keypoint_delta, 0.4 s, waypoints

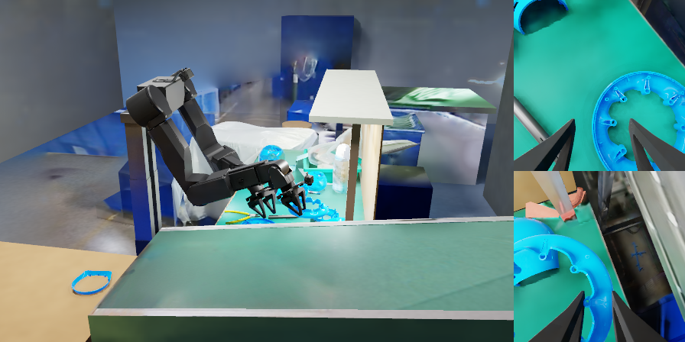R 158 682 1455, 48 83 -29, -52 0 -85, 27. L 46 759 1600, 45 79 -42, -66 -2 -75, 55. Camera 818, 0 34 94, 100 0 0

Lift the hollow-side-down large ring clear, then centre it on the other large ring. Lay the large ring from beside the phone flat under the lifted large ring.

R498501501488499475517499522 L508443513500494491508494497
